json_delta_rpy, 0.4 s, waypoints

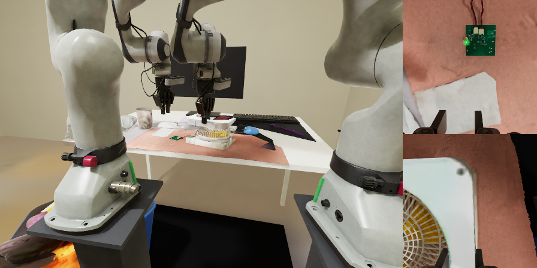R 376 87 122, 0 -1 -100, -95 31 -1, 28. L 492 310 126, 0 0 -100, -93 36 0, 30. Camera -405 -28 333, 93 16 -33, 17 -99 0

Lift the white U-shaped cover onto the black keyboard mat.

{"right": {"position": {"x": 5.4, "y": -127.7, "z": -3.8}, "rotation": {"roll": 0.3, "pitch": 0.3, "yaw": 25.3}, "grip": 0.00}, "left": {"position": {"x": 0.0, "y": 0.1, "z": -0.1}}}
